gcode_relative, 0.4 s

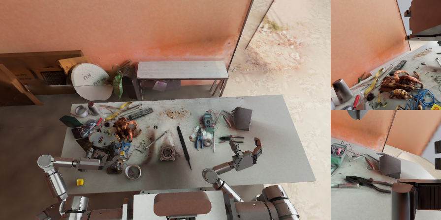R 368 -428 182, 94 0 -33, 9 96 28, 124, tips -60 -28 152, -103 -169 146, -79 -190 142, -6 -90 64. L 369 419 183, 93 -1 -36, 0 -100 3, 129, tips -62 47 147, -95 192 126, -74 219 119, -11 105 32. Camera 32 41 1298, 47 -1 -88, -5 -100 -1

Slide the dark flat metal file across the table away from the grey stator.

T1 G91 G1 X5.0 Y13.6 Z-4.6 A-2.9 B1.9 C2.2 S43.6
T1 M100 (thumb) 0.8 -39.0 -15.8
T1 M100 (index) 35.0 57.0 -11.8
T1 M100 (middle) 35.4 61.5 -10.1
T2 G91 G1 X-0.2 Y-18.0 Z-0.3 A-2.2 B2.6 C2.2 S113.9
T2 M100 (thumb) 1.1 7.6 -2.1
T2 M100 (index) 7.0 -11.3 3.0
T2 M100 (middle) 6.8 -10.7 5.0
